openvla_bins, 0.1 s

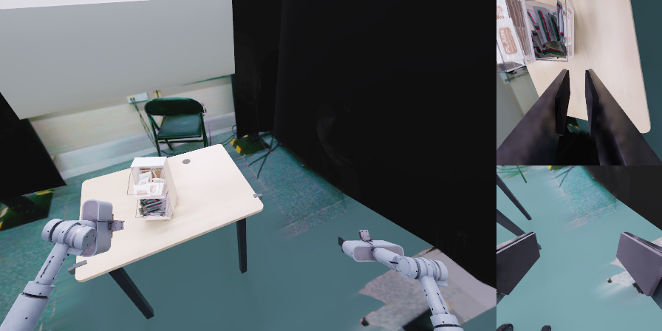R 399 289 902, -1 10 99, 100 -1 1, 88. L -463 214 845, -5 21 98, 7 98 -21, 16. Base. Camera 887, -1 -76 -65

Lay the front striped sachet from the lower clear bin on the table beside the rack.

128 128 128 128 128 128 254 128 128 128 128 128 128 42 132 128 126
